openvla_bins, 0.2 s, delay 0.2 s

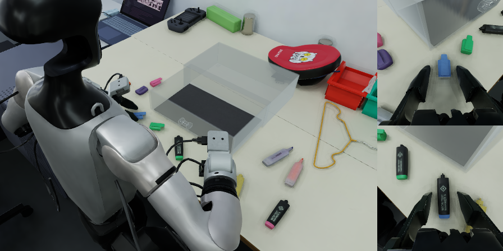R 67 113 809, 1 13 99, 100 4 -2, 48. L -167 -40 966, 77 37 52, 16 68 -71, 48. Camera 667, 0 -71 -70

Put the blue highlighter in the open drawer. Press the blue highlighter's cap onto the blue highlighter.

128 129 128 129 129 128 19 128 129 128 128 128 128 21
